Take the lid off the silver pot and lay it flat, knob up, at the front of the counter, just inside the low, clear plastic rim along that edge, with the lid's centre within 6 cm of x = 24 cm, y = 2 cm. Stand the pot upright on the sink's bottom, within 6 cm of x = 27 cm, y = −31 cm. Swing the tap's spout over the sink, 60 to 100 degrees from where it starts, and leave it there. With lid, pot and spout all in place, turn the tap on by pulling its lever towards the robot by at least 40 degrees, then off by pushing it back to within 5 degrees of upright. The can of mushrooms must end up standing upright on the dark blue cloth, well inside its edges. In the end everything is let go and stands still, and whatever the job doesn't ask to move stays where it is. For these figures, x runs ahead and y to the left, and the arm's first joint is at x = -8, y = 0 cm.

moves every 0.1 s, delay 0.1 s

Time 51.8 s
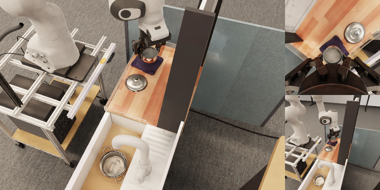C556 R508701432500600500409500459061e449544426

R500497497
R500497498
R500497498
R499498499
hold
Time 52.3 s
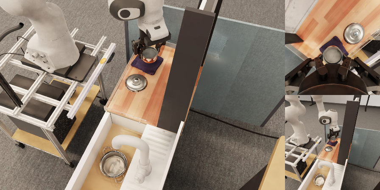C556 R508700431501600499409500459061e449544426

hold
hold
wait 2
R500509504500495500490
R500517507500490500490
R500522507500492500490
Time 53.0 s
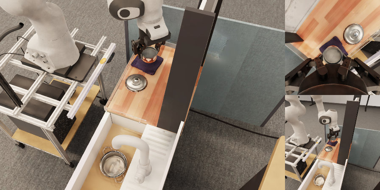C556 R507700431501600498411500454061e449544426

R501526508501496501490
R502524508
R504521507
R507517506
R508514504
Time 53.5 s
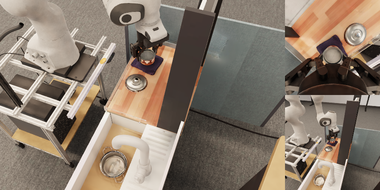C556 R505705432500600497413499450061e453546425

R508512504
R508511504
R508511504502502500524
R508510504502502500524
R506510504501502500524
